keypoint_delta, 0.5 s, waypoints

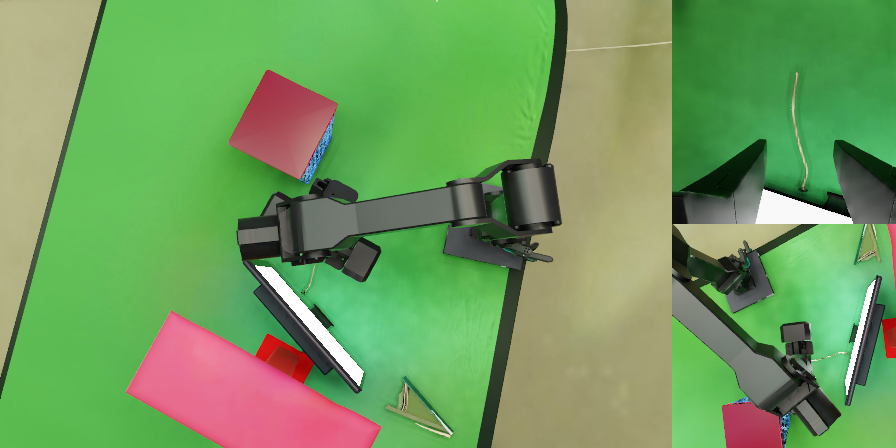R -25 906 52, 1 100 -1, 88 -2 -48, 34. Camera 1005, 0 100 9, 100 0 0

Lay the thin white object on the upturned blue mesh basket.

R494557484504500501497501506
